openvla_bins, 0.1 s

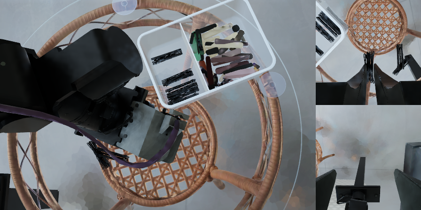R 447 -174 386, 9 -30 95, 100 -2 -10, 87. L -47 22 618, 54 26 80, -35 93 -6, 10. Camera 700, -9 -22 -97

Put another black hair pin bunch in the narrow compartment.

128 128 128 128 128 128 255 139 110 130 120 124 103 0
